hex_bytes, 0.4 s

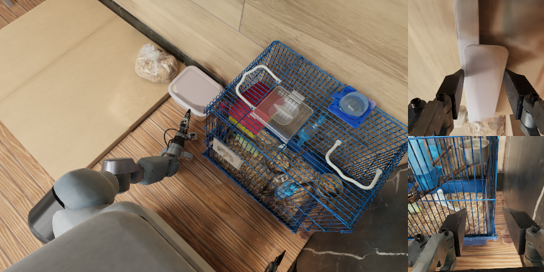R 265 837 -79, 60 42 68, 75 0 -66, 40. L -73 1100 562, 31 -3 95, -5 100 4, 40. Camera 1197, 0 93 36, 100 0 0

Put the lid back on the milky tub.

8008008008008008009AC7A98488237D67F880FFFF
